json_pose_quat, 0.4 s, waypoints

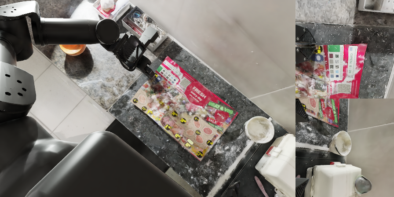R 271 -387 148, 82 14 -56, 14 -99 -4, 103. L 361 192 27, 14 -34 -93, 6 -94 35, 8. Camera 163 26 903, 12 11 -99, 68 -73 0
{"right": {"position": [0.271, -0.387, 0.148], "rotation": [0.050, -0.882, -0.054, -0.466], "gripper": 0.103}, "left": {"position": [0.361, 0.192, 0.027], "rotation": [0.175, 0.982, 0.040, 0.063], "gripper": 0.008}}

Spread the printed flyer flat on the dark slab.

{"right": {"rotation": [0.049, -0.882, -0.054, -0.466]}, "left": {"position": [0.361, 0.192, 0.026], "rotation": [0.171, 0.982, 0.040, 0.064], "gripper": 0.024}}
